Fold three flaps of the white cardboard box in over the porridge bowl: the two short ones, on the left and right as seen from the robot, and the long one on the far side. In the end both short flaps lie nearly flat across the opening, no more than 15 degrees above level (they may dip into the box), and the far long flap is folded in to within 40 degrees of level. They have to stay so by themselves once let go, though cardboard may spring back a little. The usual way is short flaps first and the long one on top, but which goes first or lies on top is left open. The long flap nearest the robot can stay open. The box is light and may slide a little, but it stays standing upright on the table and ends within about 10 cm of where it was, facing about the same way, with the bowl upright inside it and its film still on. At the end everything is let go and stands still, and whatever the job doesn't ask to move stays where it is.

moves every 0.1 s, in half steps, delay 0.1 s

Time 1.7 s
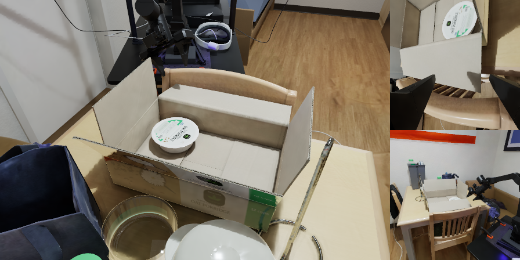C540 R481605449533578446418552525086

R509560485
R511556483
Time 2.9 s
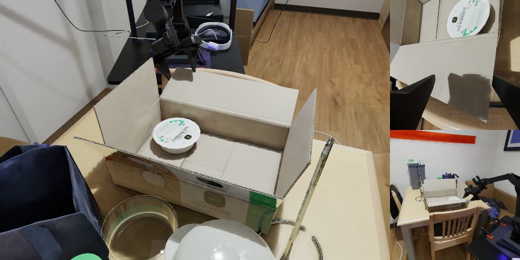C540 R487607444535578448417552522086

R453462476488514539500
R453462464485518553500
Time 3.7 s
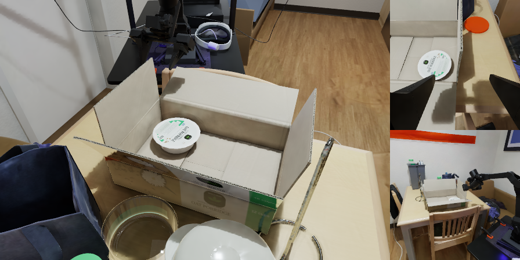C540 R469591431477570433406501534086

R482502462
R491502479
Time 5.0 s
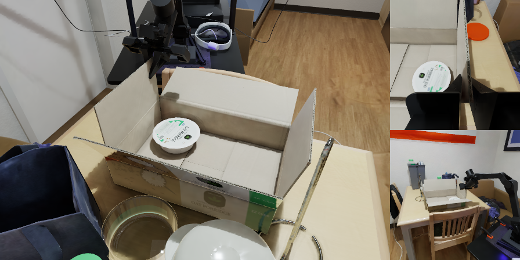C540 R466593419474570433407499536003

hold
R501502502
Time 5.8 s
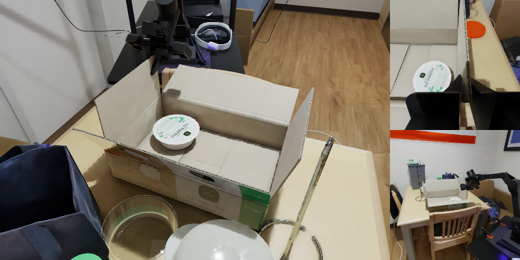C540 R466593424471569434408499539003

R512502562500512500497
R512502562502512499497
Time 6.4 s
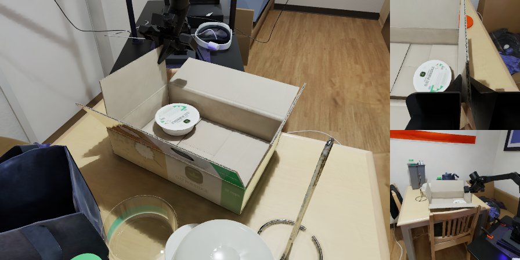C540 R470593443463569438413499550003

R503498508
hold
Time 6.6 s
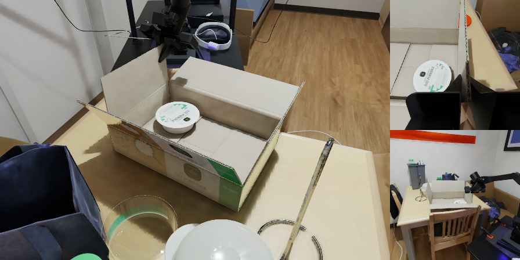C540 R470593445463569438414499551003

hold
R511498495503486508540
R519496492505472516540
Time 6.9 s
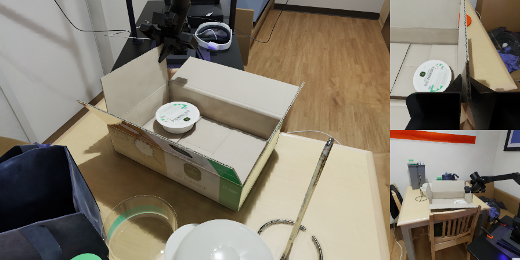C540 R470593445463569438414499551003

R534496490507456524540
R539498486507448529540
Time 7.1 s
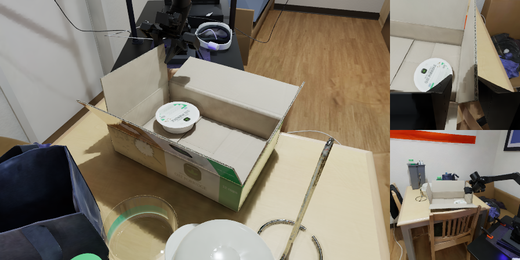C540 R472593444465569436410493543032

R542498484509446528535
R542496484508450523524
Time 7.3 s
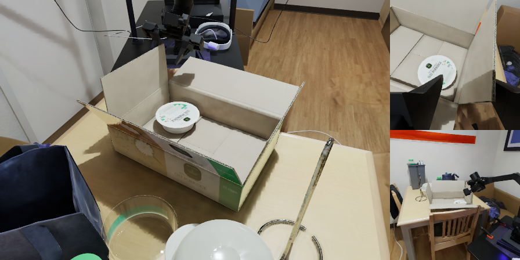C540 R477592442472567431404481521071

R553488472508474497500
R565480457507496471500
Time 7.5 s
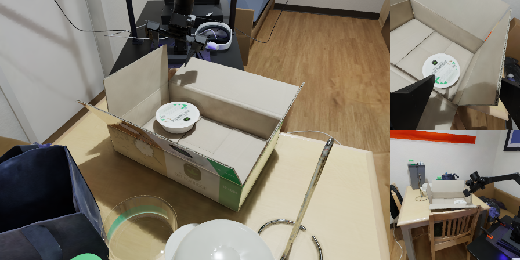C540 R480592441477567430403475508087

R572496446511512459500
R575520439517516460500
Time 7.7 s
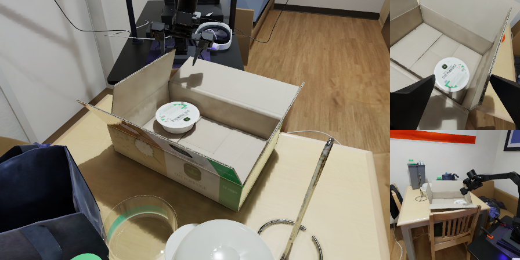C540 R487590435486572432401487506086

R564552441513516470500
R551570447509514477500
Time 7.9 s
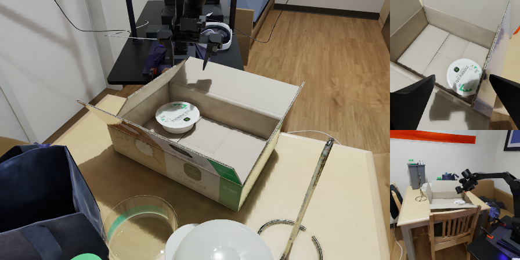C540 R494593429491577437401499512086

R532580462505510489500
R521578474499508496500
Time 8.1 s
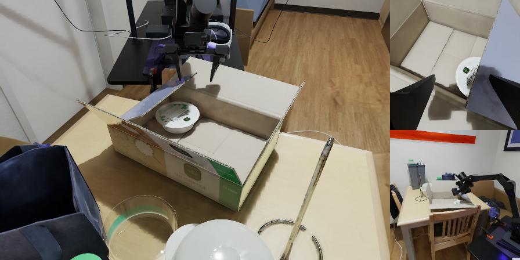C540 R499601425493579440401504516086

R510564486
R506556494498502501500
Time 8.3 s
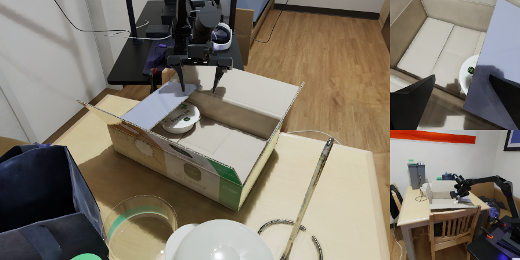C540 R500609423493579439402505519086

R511512495494498502500
R521474491489496502500
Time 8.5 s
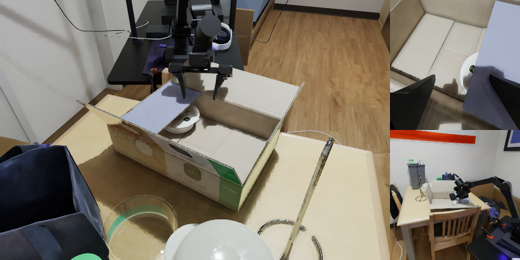C540 R500612422492579439402505519086

R535446484482492502500
R543436481476490504500
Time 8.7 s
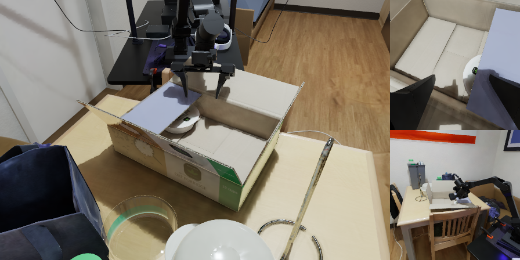C540 R502611422492577437402505518086

R567448470466488503500
R588468463462486504500
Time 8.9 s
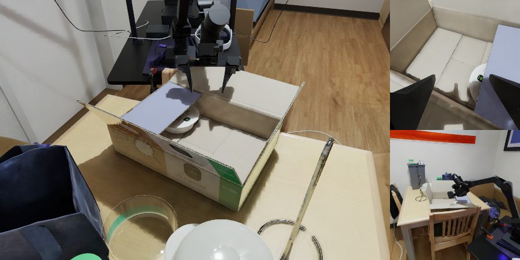C540 R508604419494569428401505513086

R606476457456482505500
R612476455454482506500
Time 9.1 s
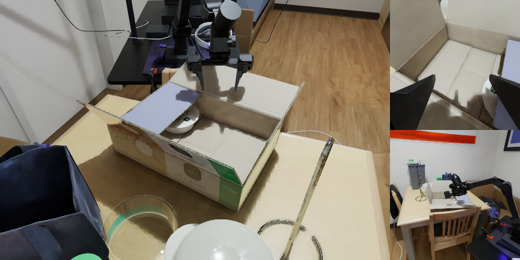C540 R517601415498558419400505507086

R612472452453482505500
R613472454453482505500
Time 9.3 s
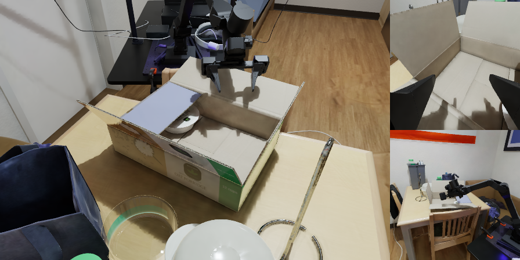C540 R526599411501548412400504501086

R603474456456482505500
R595476462460484505500
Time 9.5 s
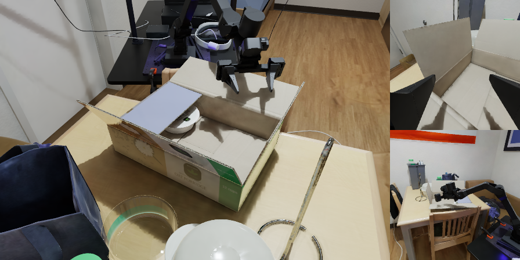C540 R540596406508530405400501492086

R570482471471488503500
R552486480478492503500
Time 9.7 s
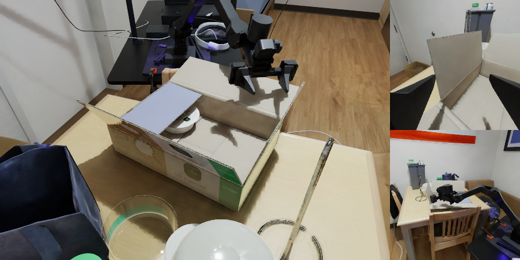C540 R547595403512520403401499488086

R525494491488496500500
R511500498
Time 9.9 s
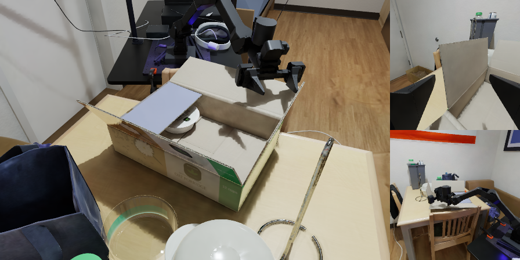C540 R553594400515511402401497485086

hold
hold
